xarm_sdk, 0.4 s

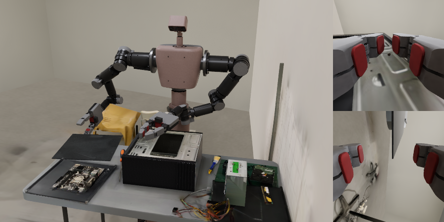R 199 -644 4, 96 -9 -25, 25 -2 97, 106. L 541 -80 179, 94 -32 -11, -32 -95 1, 24. Camera 2072 432 912, -91 -23 -34, -24 97 0
right.set_servo_cartesian([199.0, -644.0, 3.5, 104.7, 0.1, 84.4])
right.set_gripper_position(850)
left.set_servo_cartesian([540.9, -80.2, 179.2, 174.9, -83.8, -13.6])
left.set_gripper_position(192)

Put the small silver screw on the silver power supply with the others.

right.set_servo_cartesian([199.0, -643.9, 3.6, 104.7, 0.2, 84.4])
left.set_servo_cartesian([539.9, -80.9, 174.0, 175.7, -83.8, -14.5])
left.set_gripper_position(230)
